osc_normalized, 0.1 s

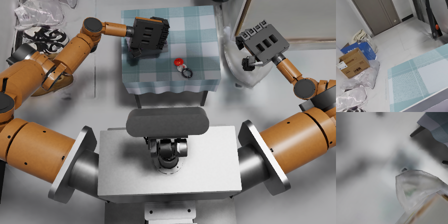R 450 -348 124, 8 8 -99, -99 9 -7, 52, tips -94 -74 149, -106 -127 153, -80 -143 151, -37 -90 43, -19 -109 35. L 610 60 66, 75 19 -63, 35 -92 15, 45, tips -96 76 147, -100 122 153, -75 138 150, -37 90 43, -19 109 34. Camera -219 0 1279, 34 -1 -94, -4 -100 -1

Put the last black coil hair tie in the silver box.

[0.000, 0.000, 0.000, 0.000, 0.000, 0.000, 0.32, 0.000, 0.000, 0.000, 0.000, 0.000, 0.000, 0.000, 0.000, 0.000, 0.000, 0.000, 0.000, 0.000, 0.000, 0.000, 0.001, 0.001, 0.040, 0.000, 0.000, 0.000, 0.42, 0.000, 0.000, 0.000, 0.000, 0.000, 0.000, 0.000, 0.000, 0.000, 0.000, 0.000, 0.000, 0.000, 0.000, 0.000]
